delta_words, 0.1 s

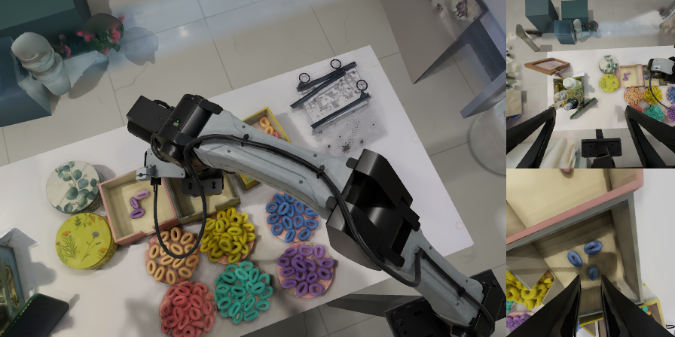R -88 718 203, -2 100 1, -4 -1 100, 29. L -377 440 -1, -16 88 45, 95 1 32, 98. Camera 759, 0 96 29, 100 0 0

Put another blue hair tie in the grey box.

R left 1 up 11 tipaway 0 open 1 L right 0 tipaway 0 open 1
